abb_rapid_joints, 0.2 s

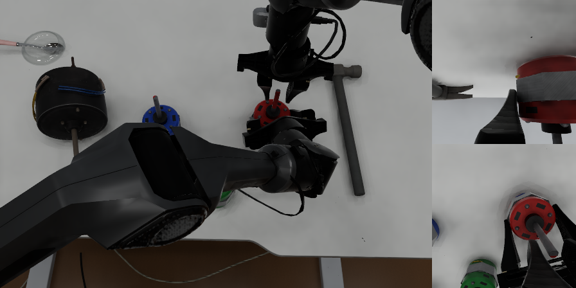R joints 27 132 -93 0 54 32, 389 -113 125, 0 0 -100, -11 -99 0, 29. L joints -64 162 -116 66 53 61, 385 -114 38, 74 17 -66, -22 97 0, 72. Camera 4 -7 685, 45 0 -89, 1 -100 1
T_ROB_R: MoveAbsJ [26.8,131.9,-92.6,-0.5,54.1,32.2], vmax, fine, tool0;
T_ROB_R: g_MoveTo 28.6;
T_ROB_L: MoveAbsJ [-63.9,162.2,-116.0,65.7,53.2,60.6], vmax, fine, tool0;
T_ROB_L: g_MoveTo 71.7;

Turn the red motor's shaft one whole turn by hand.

T_ROB_R: MoveAbsJ [25.4,132.7,-93.7,2.2,53.8,64.3], vmax, fine, tool0;
T_ROB_R: g_MoveTo 29.8;
T_ROB_L: g_MoveTo 57.7;
